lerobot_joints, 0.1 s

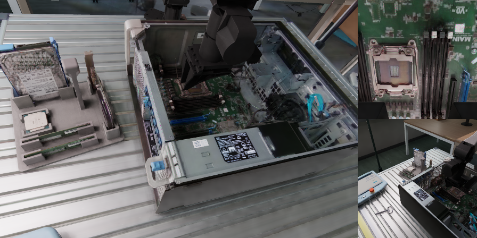R joints 30 114 90 -67 0 -95, 347 153 86, -2 0 -100, 82 58 -2, 22. Camera 751 198 476, -60 -5 -80, -32 93 18
{"j1.pos": 30.3, "j2.pos": 114.1, "j3.pos": 90.5, "j4.pos": -67.2, "j5.pos": -0.3, "j6.pos": -94.8, "grip.pos": 30}

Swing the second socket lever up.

{"j1.pos": 30.3, "j2.pos": 115.2, "j3.pos": 86.6, "j4.pos": -62.3, "j5.pos": -0.3, "j6.pos": -94.1, "grip.pos": 29}
